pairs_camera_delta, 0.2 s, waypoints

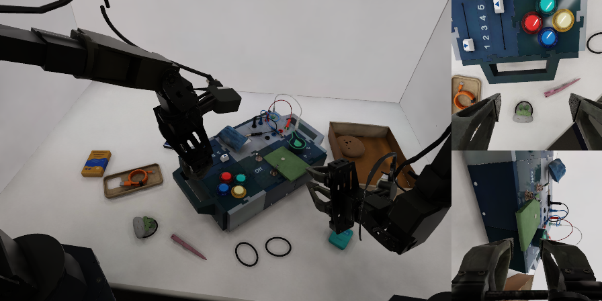R 187 59 607, -39 -32 87, -16 -90 -40, 32. L -68 20 529, 10 60 79, 47 67 -57, 70. Camera 586, 0 -69 -72

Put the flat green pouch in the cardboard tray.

R: position x=+1 y=+6 z=+0 rotation rx=-0.4 ry=+0.4 rz=-0.6 grip=-1 | L: position x=+0 y=+0 z=+0
